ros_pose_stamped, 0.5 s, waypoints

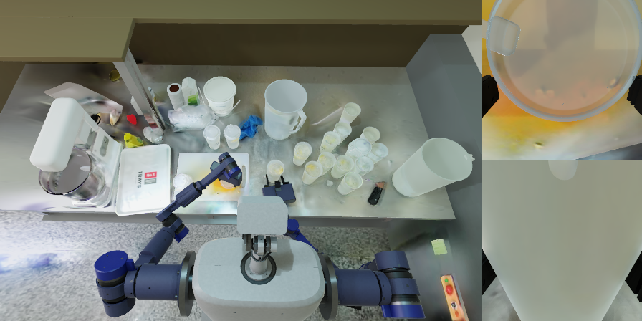R 505 -112 45, 98 17 -9, 17 -98 0, 67. L 472 126 34, 0 0 -100, -37 -93 0, 80. Camera -3 37 1286, 43 2 -90, 2 -100 -1
right_pose: {position: {x: 0.5049, y: -0.1115, z: 0.0454}, orientation: {x: -0.734, y: -0.065, z: -0.674, w: 0.058}}
right_gripper: {position: 0.0667}
left_pose: {position: {x: 0.4718, y: 0.1256, z: 0.0343}, orientation: {x: -0.982, y: 0.189, z: 0.000, w: 0.002}}
left_gripper: {position: 0.0802}

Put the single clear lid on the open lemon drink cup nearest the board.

right_pose: {position: {x: 0.5049, y: -0.1115, z: 0.0454}, orientation: {x: -0.734, y: -0.066, z: -0.674, w: 0.058}}
right_gripper: {position: 0.0642}
left_pose: {position: {x: 0.4772, y: 0.0667, z: 0.1714}, orientation: {x: -0.952, y: 0.305, z: -0.030, w: -0.016}}
left_gripper: {position: 0.0771}
